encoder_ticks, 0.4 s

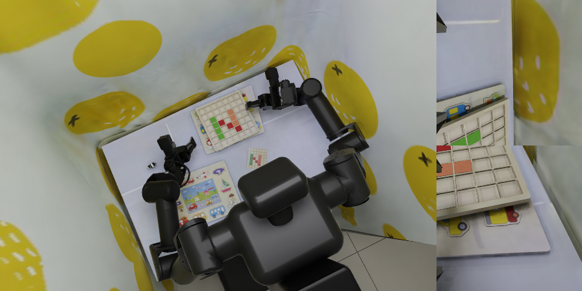R joints -16 -31 8 -84 -113 68 -53, 423 -198 53, 22 46 -86, -21 -84 -50, 90. L joints 9 25 -5 -122 50 56 12, 409 151 74, 63 -40 -67, -24 -92 32, 81. Camera 67 142 1410, 19 -9 -98, -42 -91 0
1869,1700,2143,1089,758,2826,1446,90,2156,2333,1988,662,2620,2684,2187,81

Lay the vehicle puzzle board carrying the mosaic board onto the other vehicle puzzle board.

1869,1700,2143,1089,758,2826,1446,90,2075,2325,1915,737,2605,2661,2104,85
